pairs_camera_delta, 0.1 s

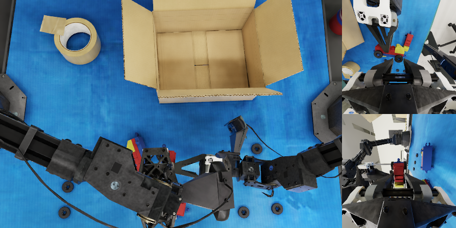R 5 113 641, -100 -8 1, 0 21 98, 31. L -25 148 596, -2 18 98, 6 98 -18, 27. Camera 789, 2 -21 -98

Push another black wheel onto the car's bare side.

R: position x=+0 y=+0 z=+0 rotation rx=+0.1 ry=+0.0 rz=+0.0 grip=-14 | L: position x=+0 y=+2 z=+9 rotation rx=+0.1 ry=-0.1 rz=-0.1 grip=-11
